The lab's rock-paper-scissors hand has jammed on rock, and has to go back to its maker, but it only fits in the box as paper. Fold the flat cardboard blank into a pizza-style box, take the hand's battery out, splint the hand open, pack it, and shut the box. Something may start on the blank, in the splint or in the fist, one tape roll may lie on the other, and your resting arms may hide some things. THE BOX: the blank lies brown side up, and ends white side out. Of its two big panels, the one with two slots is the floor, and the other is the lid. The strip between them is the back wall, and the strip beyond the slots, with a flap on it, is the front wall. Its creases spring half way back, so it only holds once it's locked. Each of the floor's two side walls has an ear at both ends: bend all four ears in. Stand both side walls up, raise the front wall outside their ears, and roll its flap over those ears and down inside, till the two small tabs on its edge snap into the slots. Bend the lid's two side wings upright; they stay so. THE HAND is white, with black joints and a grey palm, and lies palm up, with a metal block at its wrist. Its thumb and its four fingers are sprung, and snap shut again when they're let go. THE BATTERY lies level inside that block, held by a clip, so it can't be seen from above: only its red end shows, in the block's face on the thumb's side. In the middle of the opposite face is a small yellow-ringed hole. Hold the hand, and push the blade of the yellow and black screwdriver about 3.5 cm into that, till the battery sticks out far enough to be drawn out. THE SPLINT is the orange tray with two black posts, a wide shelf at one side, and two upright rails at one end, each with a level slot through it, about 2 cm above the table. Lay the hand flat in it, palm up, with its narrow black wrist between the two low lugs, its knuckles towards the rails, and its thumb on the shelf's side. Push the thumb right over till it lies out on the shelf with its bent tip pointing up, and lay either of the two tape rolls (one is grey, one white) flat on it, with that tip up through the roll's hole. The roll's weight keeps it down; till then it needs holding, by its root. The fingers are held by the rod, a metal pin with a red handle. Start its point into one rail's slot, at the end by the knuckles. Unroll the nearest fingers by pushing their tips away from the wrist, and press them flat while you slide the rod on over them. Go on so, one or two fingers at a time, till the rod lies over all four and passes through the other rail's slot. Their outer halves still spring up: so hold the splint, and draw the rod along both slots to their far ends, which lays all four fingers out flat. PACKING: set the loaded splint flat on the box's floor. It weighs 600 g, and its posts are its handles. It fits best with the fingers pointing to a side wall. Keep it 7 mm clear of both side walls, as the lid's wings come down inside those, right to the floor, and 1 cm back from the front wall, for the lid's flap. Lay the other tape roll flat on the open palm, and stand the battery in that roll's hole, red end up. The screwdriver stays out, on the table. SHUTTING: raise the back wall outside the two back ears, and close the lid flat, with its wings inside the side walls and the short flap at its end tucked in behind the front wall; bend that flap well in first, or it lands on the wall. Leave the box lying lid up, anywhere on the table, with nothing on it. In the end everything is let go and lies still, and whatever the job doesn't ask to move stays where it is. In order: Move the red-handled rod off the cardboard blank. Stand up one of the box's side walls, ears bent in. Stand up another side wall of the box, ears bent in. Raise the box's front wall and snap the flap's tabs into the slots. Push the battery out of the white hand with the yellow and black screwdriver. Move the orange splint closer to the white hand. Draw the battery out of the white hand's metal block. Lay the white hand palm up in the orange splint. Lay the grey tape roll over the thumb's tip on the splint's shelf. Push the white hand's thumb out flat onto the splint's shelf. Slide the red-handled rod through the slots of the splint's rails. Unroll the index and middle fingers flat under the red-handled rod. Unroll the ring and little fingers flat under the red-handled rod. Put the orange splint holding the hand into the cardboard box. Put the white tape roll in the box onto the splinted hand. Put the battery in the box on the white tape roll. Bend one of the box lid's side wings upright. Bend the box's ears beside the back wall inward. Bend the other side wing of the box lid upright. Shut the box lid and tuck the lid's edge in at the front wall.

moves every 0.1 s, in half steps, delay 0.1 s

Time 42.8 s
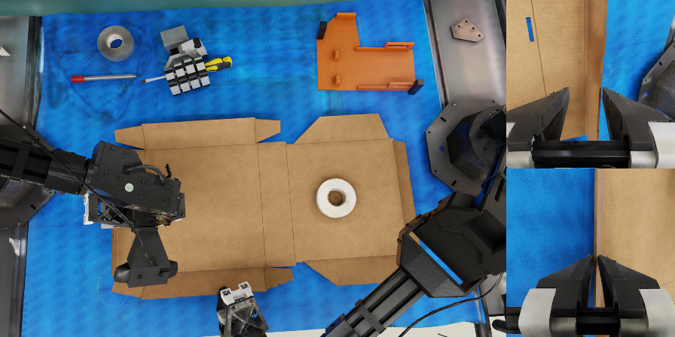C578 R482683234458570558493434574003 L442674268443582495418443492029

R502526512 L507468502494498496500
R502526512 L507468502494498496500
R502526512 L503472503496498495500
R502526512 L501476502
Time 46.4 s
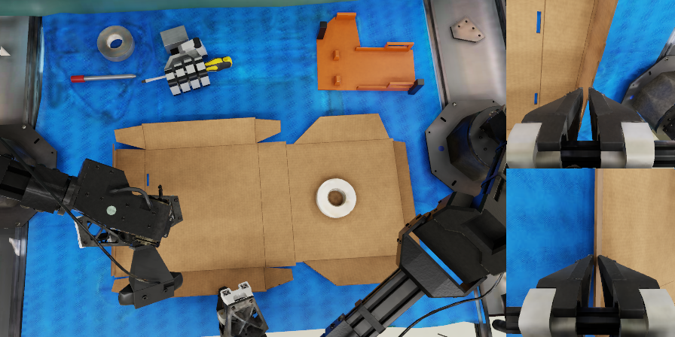C578 R482683234458570558493434574003 L442668264449586505418453468000

R502526512 L490502467534482482500
R502526512 L492502467533482480500
R502526512 L495502468532482476500
R502526512 L493500469531482474500
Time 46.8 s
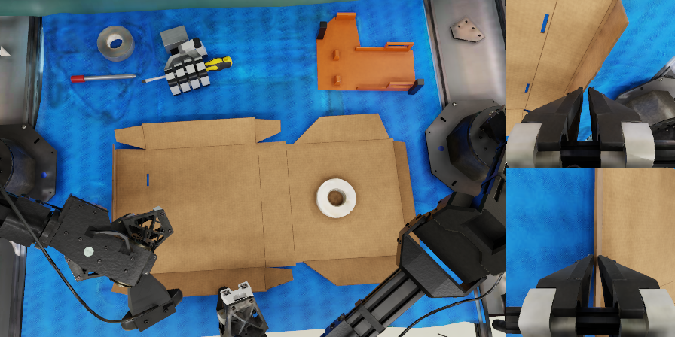C578 R482683234458570558493434574003 L440668258457589517419470449000

R502526512 L494500466529482473500
R502526512 L494500466526482472500
R502526512 L495500468525482470500
R502526512 L495500468523480469500
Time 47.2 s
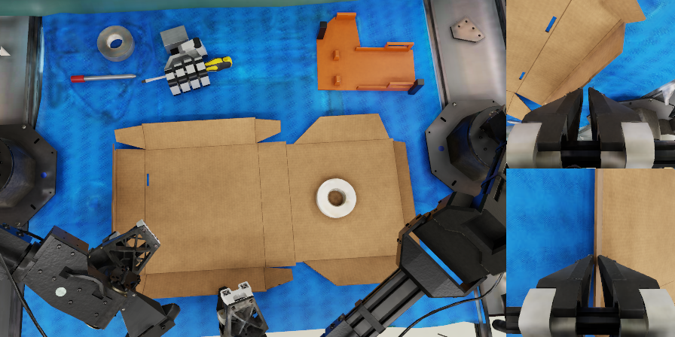C578 R482683234458570558493434574003 L438669252468591527425493435000

R502526512 L495500468522480467500
R502526512 L495500468520480465500
R502526512 L494500466517480464500
R502526512 L496500465514480463500
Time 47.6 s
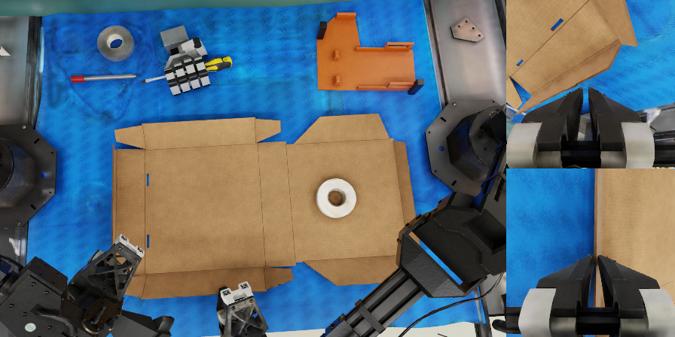C578 R482683234458570558493434574003 L437669246480592535436515424000

R502526512 L496500465512480462500
R502526512 L496500465511480460500
R502526512 L497500467509480461500
R502526512 L496500465507480459500
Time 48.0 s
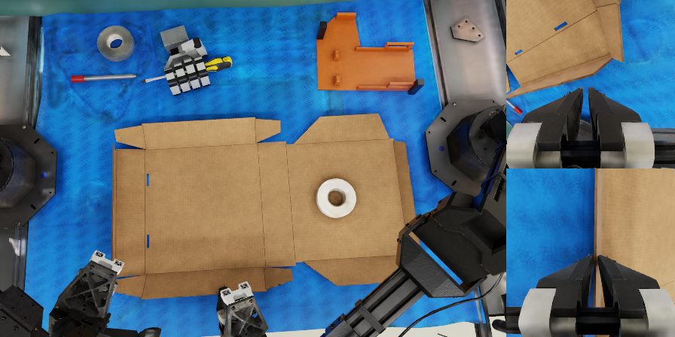C578 R482683234458570558493434574003 L435669240495592540454533418000

R502526512 L497502467505480460500
R502526512 L497504467503480461500
R502526512 L496502465500480460500
R502526512 L496504465500480460500
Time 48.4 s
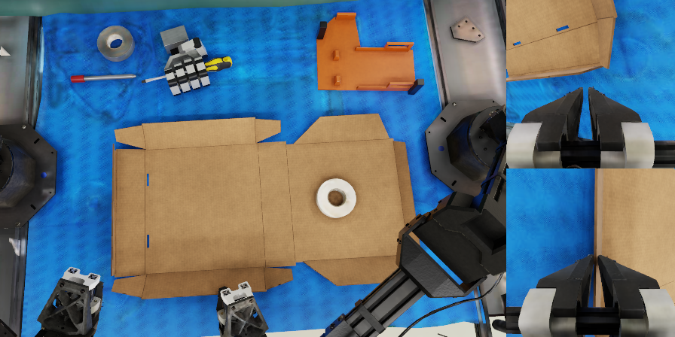C578 R482683234458570558493434574003 L434669234510590542476543413000

R502526512 L496510470499482462500
R502526512 L498516475498482465500
R502526512 L500530487499488473500
R502526512 L501542496499492479500
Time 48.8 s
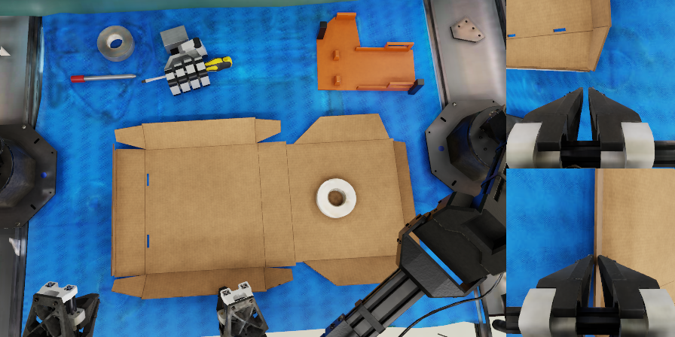C578 R482683234458570558493434574003 L433671230523588542498543410000

R502526512 L503558508500496487500
R502526512 L503568516501500491500
R502526512 L510566522502500495500
R502526512 L515558524
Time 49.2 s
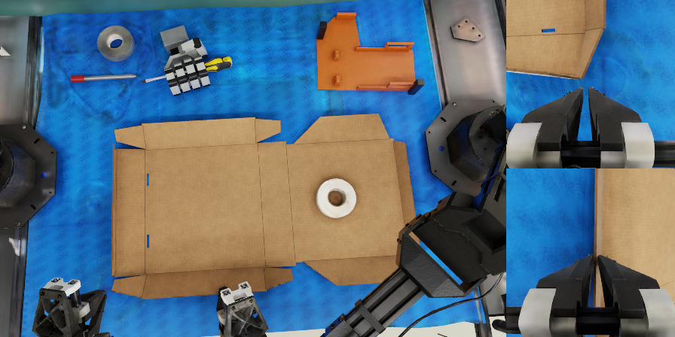C578 R482683234458570558493434574003 L433680231527587541503542409000

R502526512 L531530527
R502526512 L542506529
R502526512 L547488530
R502526512 L549480531
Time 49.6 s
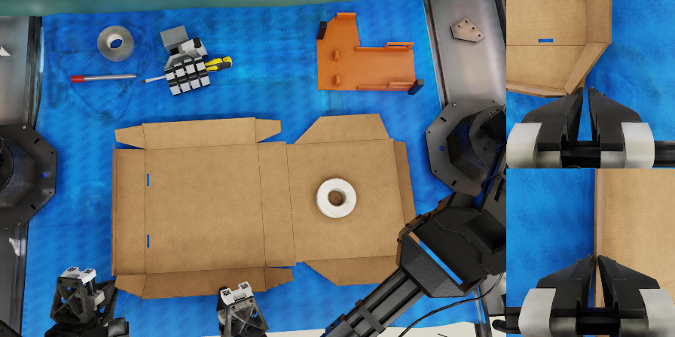C578 R482683234458570558493434574003 L437684235527587542503542410000

R502526512 L545466518
R502526512 L539458509
R503526509 L518426491
R505526507 L500400477
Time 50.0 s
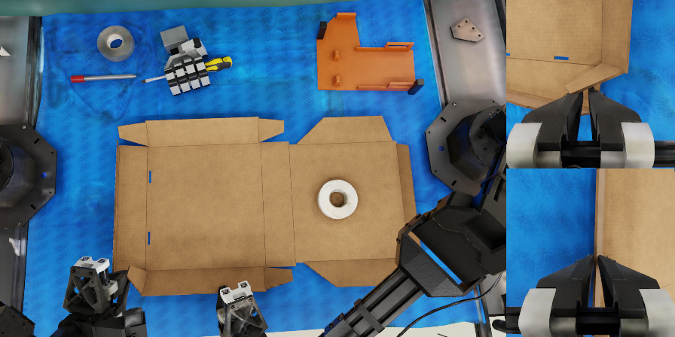C578 R482683234458569559493433574003 L443679239526587543503543410000

R503526509 L493410486499506503500
R503524508 L491434499498514513500
R505526507 L494468519498520524500
R503524509 L499486532497522529500
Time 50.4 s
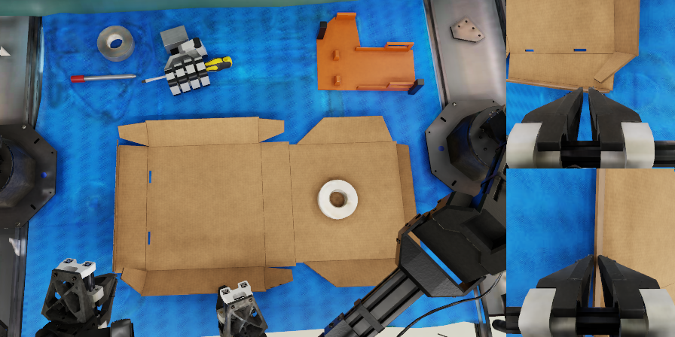C578 R482683234458569559493433574003 L441666239523588541494543410000

R503524508 L500498540496522529500
R503524508 L496502544494522530500
R505524507 L493504541492522531500
R503524509 L493506541491522529500
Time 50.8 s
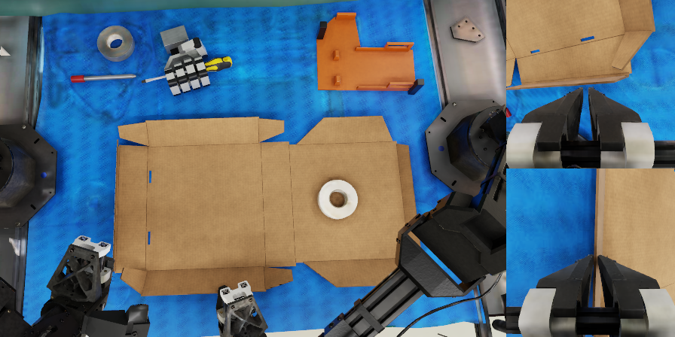C578 R482683234458569559493433574003 L440665246510593536471537412000

R503524508 L494506543489520527500
R505524507 L494506543487520528500
R503524509 L494506543485520524500
R503524509 L493508541483520523500
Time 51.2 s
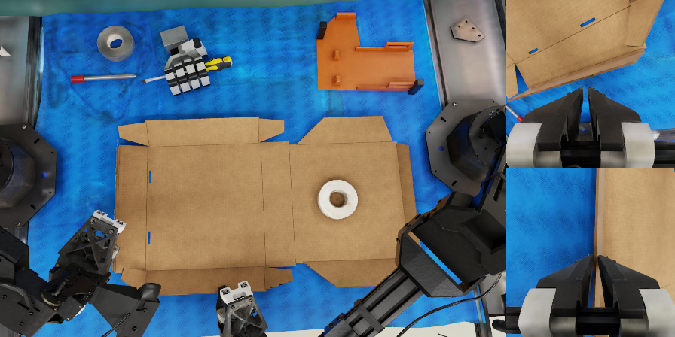C578 R482683234458569559493433574003 L438665254497596528452523415000

R503524509 L495506540482518521500
R503524509 L496508542482518521500
R503524509 L494508543479516518500
R505524507 L493508541478516514500
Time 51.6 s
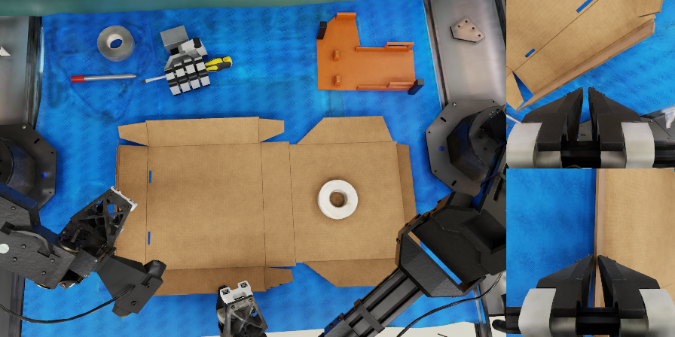C578 R482683234458569559493433574003 L437665262486597518438505421000

R503524509 L493508541477514512500
R505524507 L493508541476514511500
R503524509 L493508541474514509500
R503524509 L493508541473512508500
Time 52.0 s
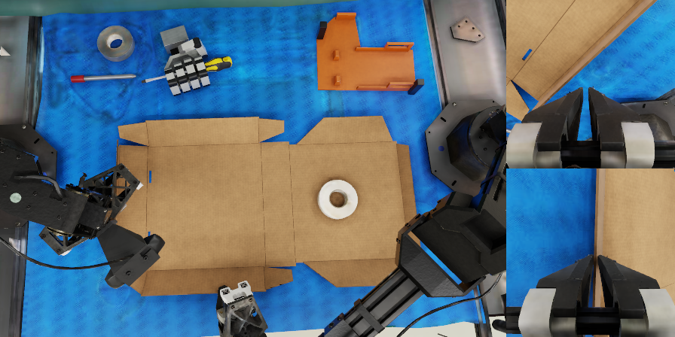C578 R482683234458569559493433574003 L435666270479598505430488430000

R503524509 L493510541474510505500
R503524509 L493510541473510501500
R503524509 L494510538474510499500
R503524509 L494508538473508497500
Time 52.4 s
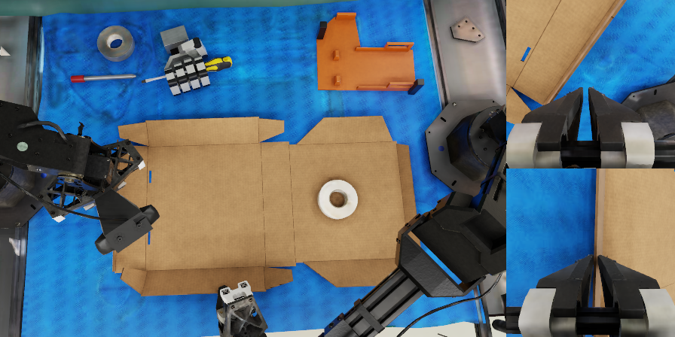C578 R482683234458569559493433574003 L434667278477597490424476440000

R503524509 L494508538475506494500
R503524509 L495510540474506492500
R503524509 L493510541475506490500
R503524509 L493510541476504487500
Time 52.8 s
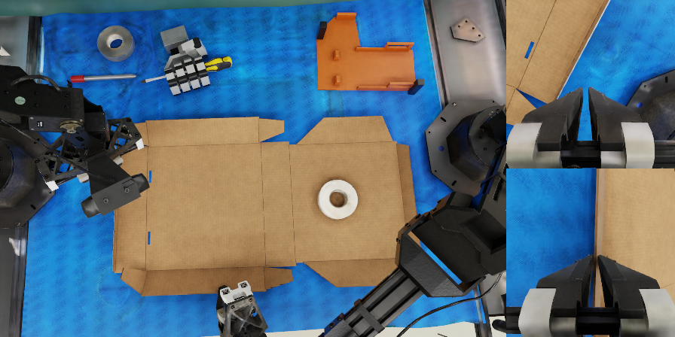C578 R482683234458569559493433574003 L432667285481595476419471450000

R505524507 L494508538478502485500
R503524509 L494510538477504483500
R503524509 L494510538480502480500
R505524507 L497510539481502477500
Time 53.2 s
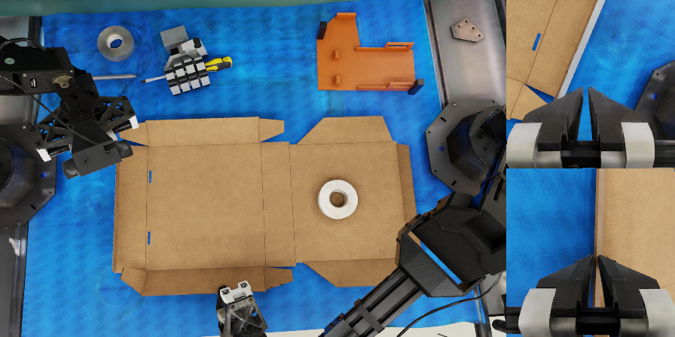C578 R482683234458569559493433574003 L431668293490593464413474458000

R503524509 L495510540485502476500
R503524509 L495510540486500478500
R503524509 L498508524491498486500
R503524509 L497508520491498486500
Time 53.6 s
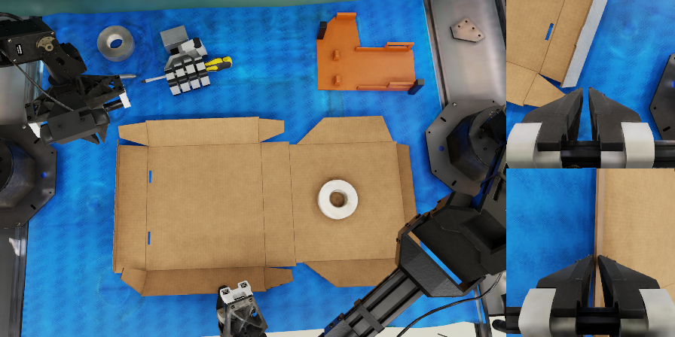C578 R482683234458569559493433574003 L430669301504590457409485462000

R503524509 L499510520493502486500
R503524509 L498508524493500486500
R503524509 L499508515493498492500
R503524509 L497510510494498494500
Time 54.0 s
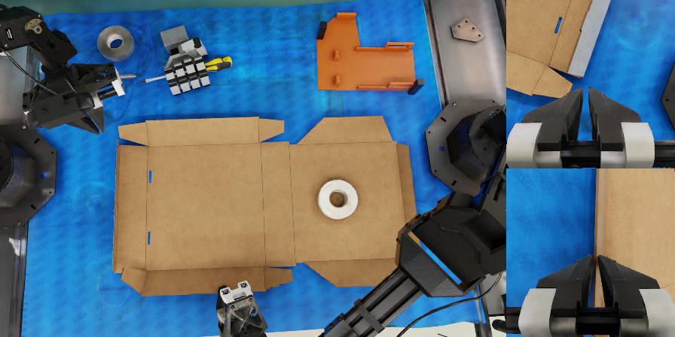C578 R482683234458569559493433574003 L430670305512588455407494464000

R505524507 L499512509495500493500
R505524507 L498512513497500491500
R503524509 L499510515495498491500
R503524509 L496510514495498491500
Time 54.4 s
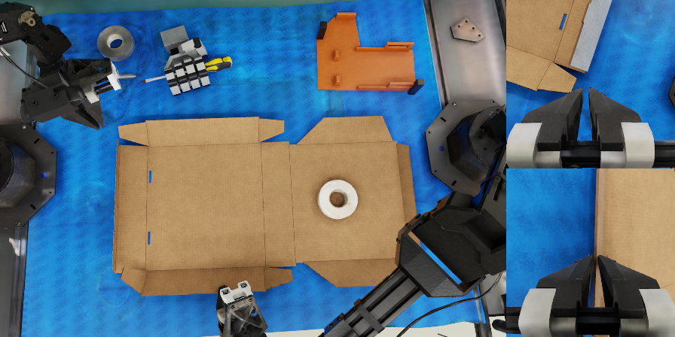C578 R482683234458569559493433574003 L429670307517587454406501465000

R503524509 L499510509496498495500
R505524507 L501510502
R505524507 L501510497494498502500
R503524509 L499510496495498504500
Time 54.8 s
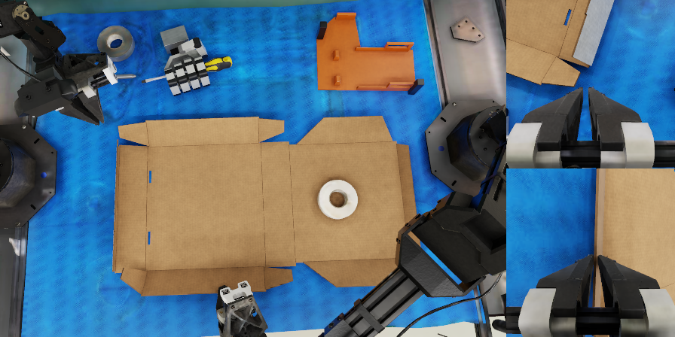C578 R482683234458569559493433574003 L429670309521586454406505465000

R503524509 L499508496495498504500
R503524509 L499508496495498504500
R503524509 L501508497
R503524509 L501508497
R503524509 L501508497
R503524509 L499508498495498504500
R505524507 L499508496495500504500
R505524507 L499506498
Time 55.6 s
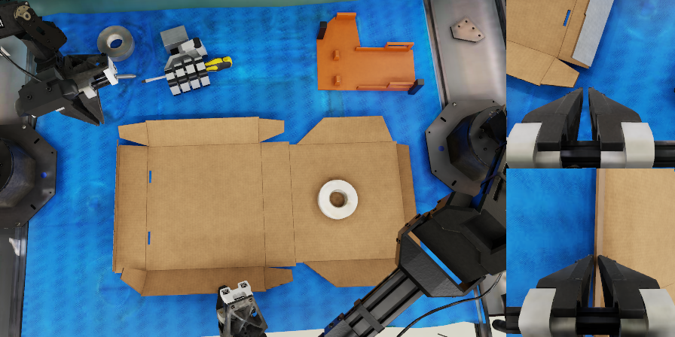C578 R482683234458569559493433574003 L429671309521586454406504465000

R503524509 L499504498
R503524509 L499506498
R503524509 L502504499
R503524509 L502504499
R505524507 L502504499
R503524509
R503524509
R503524509
R505524507
R503524509
R503524509
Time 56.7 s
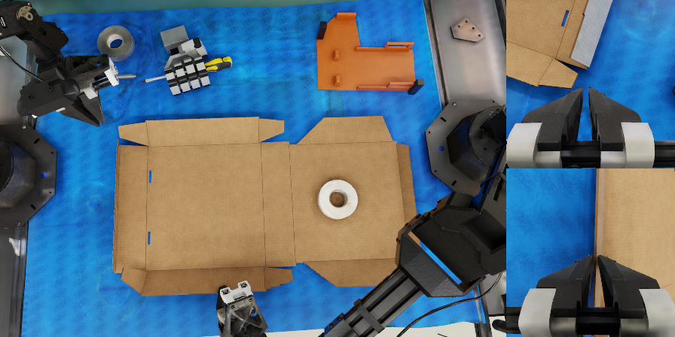C578 R482683234458569559493433574003 L429671309520586453406503465000

R503524509
R505524507 L500510506501500491500
R503524509 L500520513501502485500
R503524509 L498538507501500485500
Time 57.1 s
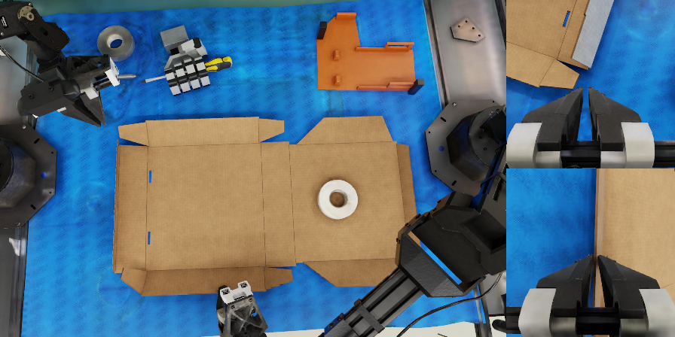C578 R482683234458569559493433574003 L429672309522585453406505466000

R505524507 L497550497499498490500
R503524509 L500562483498500494500
R503524509 L501568474
R503524509 L511552473
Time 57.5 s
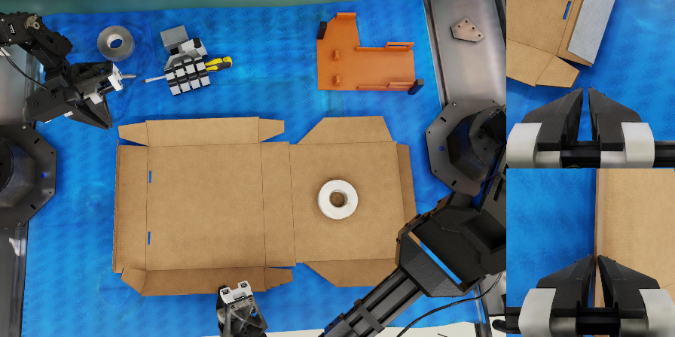C578 R482683234458569559493433574003 L430681310528584453407512466000

R503524509 L521532469
R503524509 L530506470
R503524509 L534490471
R505524507 L538480469
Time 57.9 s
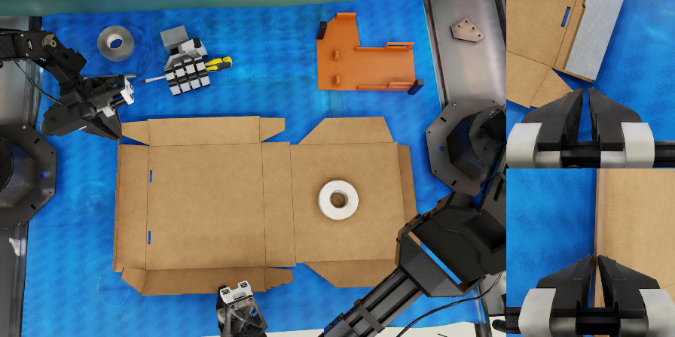C578 R482683235458569559493433574003 L434686305527584453407511465000

R505524507 L542474470
R503524509 L535462479
R501524510 L527452482
R502524512 L505424496
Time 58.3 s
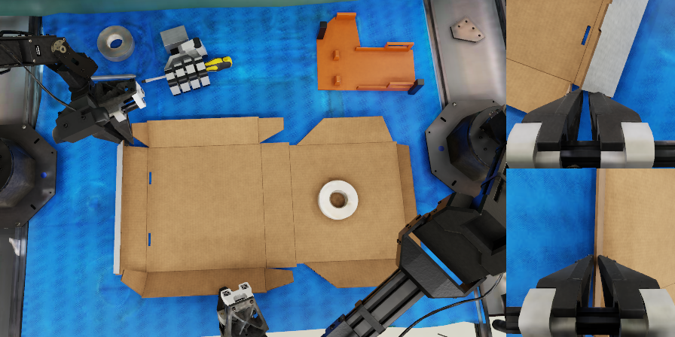C578 R482683234458569558493433574003 L440681302528584453407511464000

R500524513 L484400510
R501524515 L483426512
R500524513 L488464508
R501524515 L498488505
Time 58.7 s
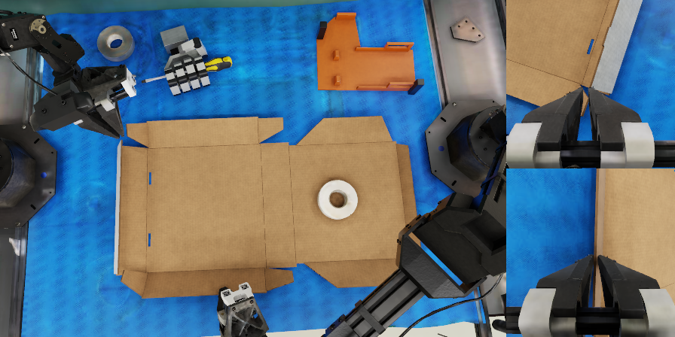C578 R482683234458569558493433574003 L439668302527583452406511466000

R500522513 L499494504
R501524515 L501496504
R500524513 L502496506
R501524515 L500496506
R500524513 L499496504
R501524515 L499496504
R500524513 L502496506
R501524515 L502496506
R500524513 L499496504
R501524515 L499496504
R500522513 L501496504
R501524515 L499496504
R500522513 L499496504
R501524515 L501496504
R500522513 L499496504
R501524515 L499496504
R500524513 L501496504
R501524515 L499496504
R500524513 L499496504
R501524515 L501496504
R500524513 L501496504
R501524515 L499496504
R501518510486502496498 L502500506506498498540
R501518508473504495498 L502504506508498497540
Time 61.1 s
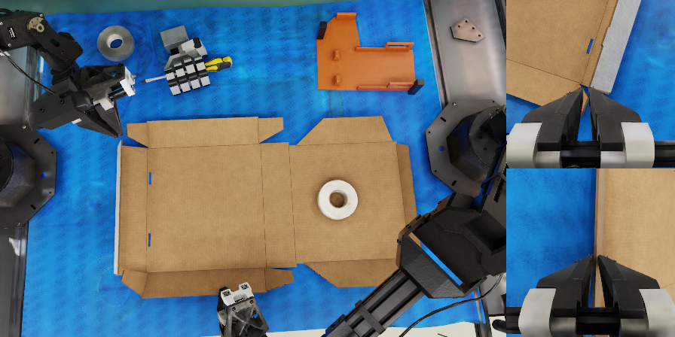C578 R482683234458570558493434575003 L439668303527583452406511466005

R502512506460504495498 L504508505510500499540
R503512501457504494498 L501512502508500499531
R505510496456504495498 L500514500508500499518
R506512494456504495498 L498516501508502499507
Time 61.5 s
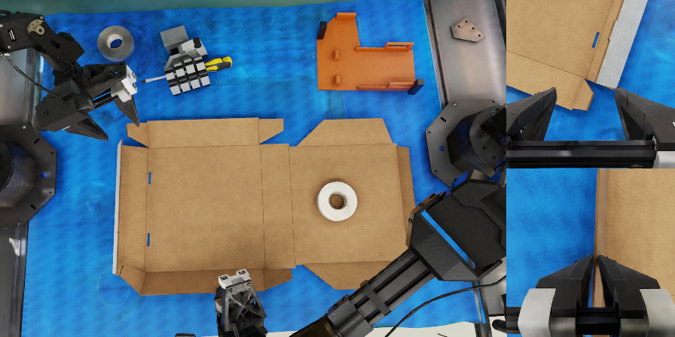C578 R482682235459581542492451587003 L440669304529585456407514466058

R509512490455502493498 L499514498506502500500
R511512488455502493498 L499514498508502499500
R512514487456500495497 L499516496509502501500
R514514486456500495497 L499516498509502501500
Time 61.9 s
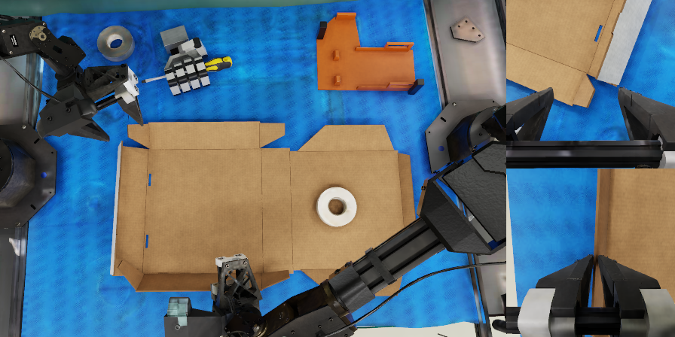C578 R480681236460589521494475597004 L440671305529587460407516466061

R517516483459498493497 L497512497
R517516483464498494497 L495506498
R517520481476498494497 L495504498
R519524483487498494497 L495504498
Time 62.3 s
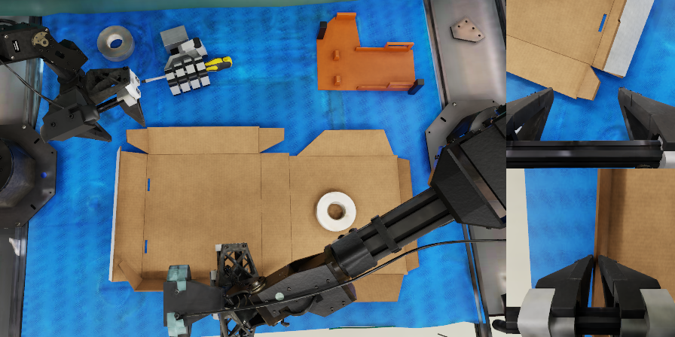C578 R480680236461592500493497600004 L441672305529588463407517467061

R518526485494498494497 L495504498
R519526487498498494497 L497504497
R519526487 L495504498
R521526486498498494497 L495504498
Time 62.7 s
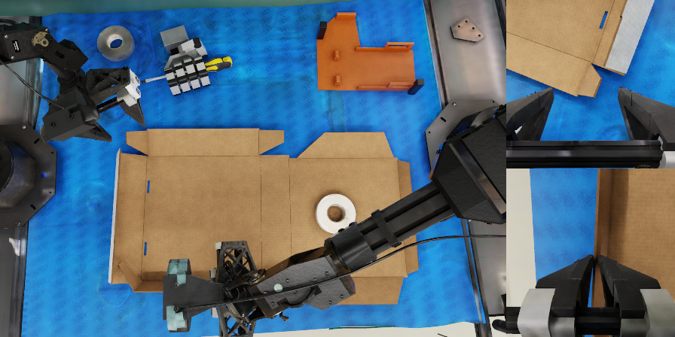C578 R480680236461592497494501600004 L441672305529588463407517467061

R521526486498498494497 L495504498
R519526487500498494497 L495504498
R519526487500498494497 L495504498
R519526489500498494497
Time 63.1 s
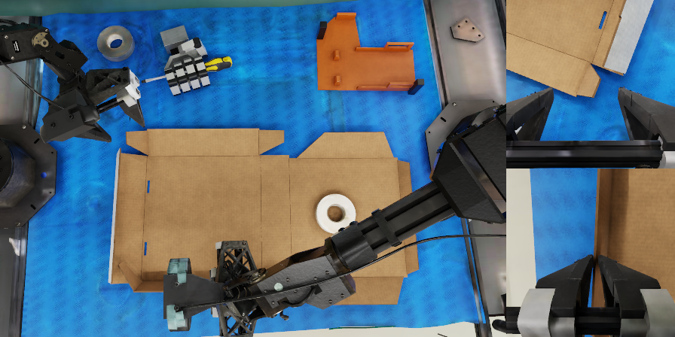C578 R480680236460592496494502600004 L440672305529588462407516467061

R521528488500498494497
R519526489500498494497
R519526487500498494497
R519526487500498494497
R517526494500498494497 L501518510493508505500
R516526498500498494497 L503538520487514511500
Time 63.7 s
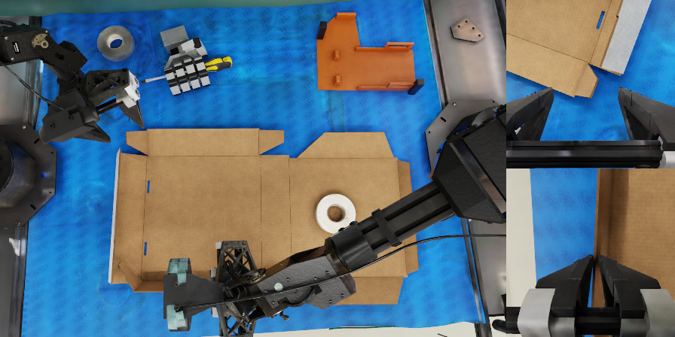C578 R480680236460592496494502600004 L440673305527588462406515469061

R516526503500496494497 L507550531482516515500
R515526507500496494497 L510550539480514516500
R515524512502498493497 L507548538482516515500
R512524517504498494497 L506548536482516515500
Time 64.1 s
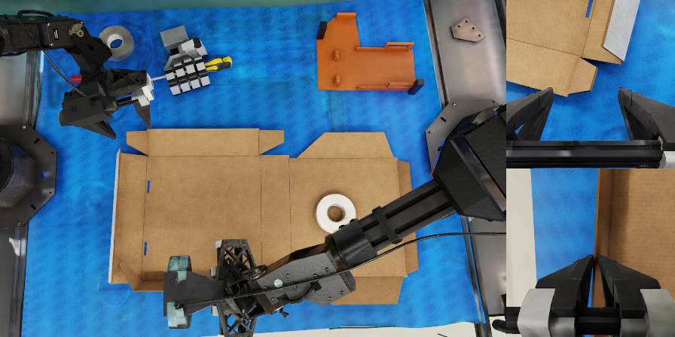C578 R480680236460592495494503600004 L441682309515585450403503477061

R511526519504498494497 L506538528486512509500
R510524522502498495497 L504530522491508505500
R508524527504498494497 L503520516
R507526531504498494497 L502514512
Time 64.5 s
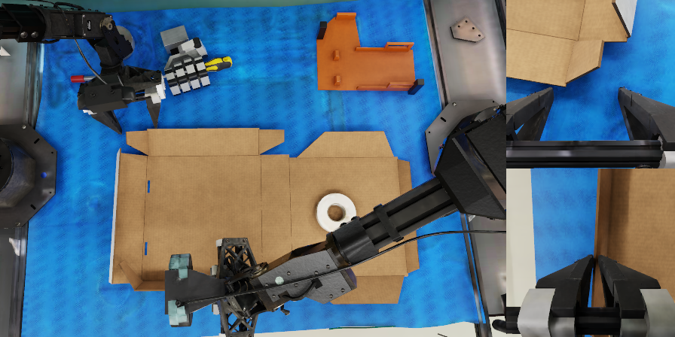C578 R480680236460592494493504600004 L441689312506582443401496484061

R506524530504500494497 L504506499501498497500
R505524526504500494497 L504500486502496495500
R506524523504500494497 L501496474502496493500
R506524523504500494497 L502492470501498491500
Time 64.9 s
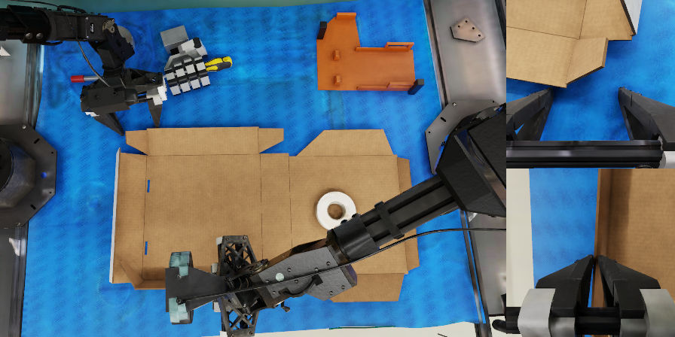C578 R480680237460591493492504600004 L441691311507582443402496482061

R506524523504500494497 L499490468507496489500
R504526524504500494497 L500488470511494488500
R504526524504502494498 L499484468517492483500
R504526524504502494498 L497484467519492483500
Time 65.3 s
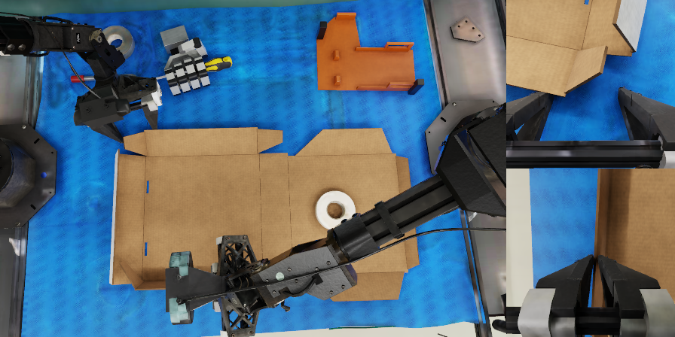C578 R480680237460592493492504600003 L441690308515584448403503477061

R504526524504502494498 L493484469517490483500
R504526524504502494498 L489486470515490488500
R504526524504502494498 L491490469508490493500
R504526524504502494498 L494494472505490496500
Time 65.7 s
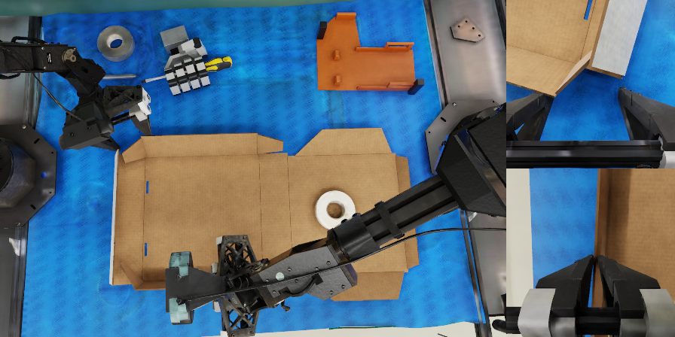C578 R480680237460591493492504600003 L440687303526587459405514471061

R504526524504502494498 L498496475501490497500
R504526524504502494498 L498498477500492500500
R504526524504502494498 L498498477500492500500
R504526524504502494498 L498500475500492500500
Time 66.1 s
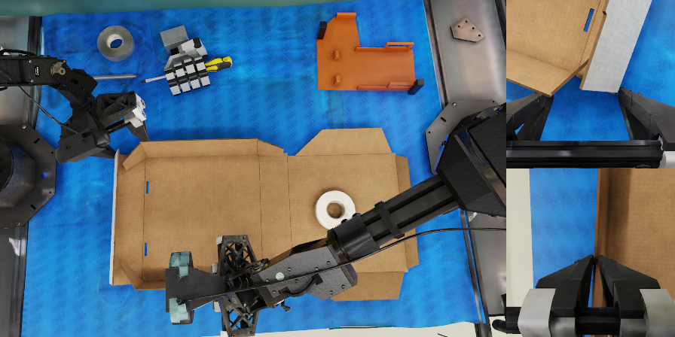C578 R480680237460591493492504600003 L439687300530588462408516466061

R504526524504502494498 L500500477498490501500
R504526524504502494498 L500500483
R504526524504502494498 L500500489
R504526524504502494498 L499500492
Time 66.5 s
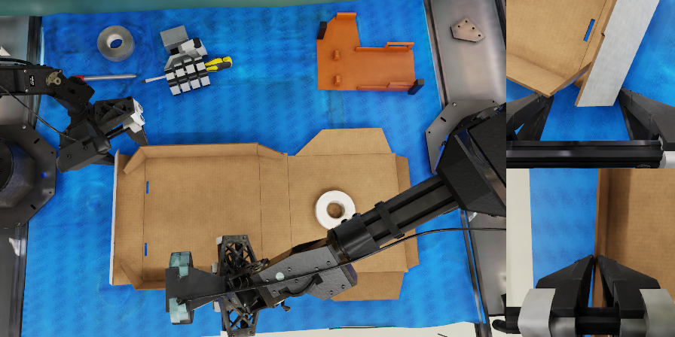C578 R480680237460591493492504600003 L439686297531588464409516461061

R504526524504502494498 L497500492
R504526524504502494498 L498500494
R504526524504502494498
R504526524504502494498
R504526524504502494498
R504526524504502494498
R504526524504502494498 L510494503499500503500
R504526524504502494498 L520488508498500505500
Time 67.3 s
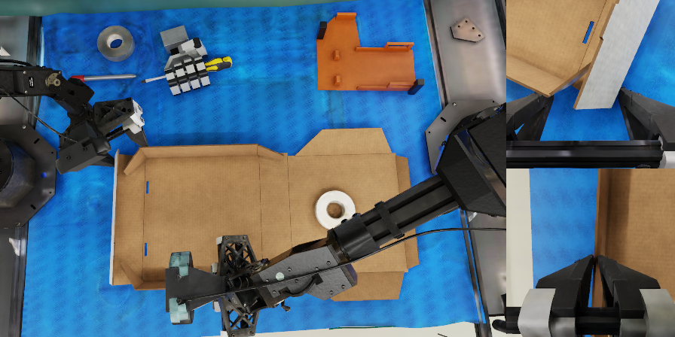C578 R480680237460591493492504600003 L439686297531588463410516460061

R504526524504502494498 L532482508498502507500
R504526524504502494498 L539478507498504507500
R504526524504502494498 L547478507498506507500
R504526524504502494498 L549478506498506507500
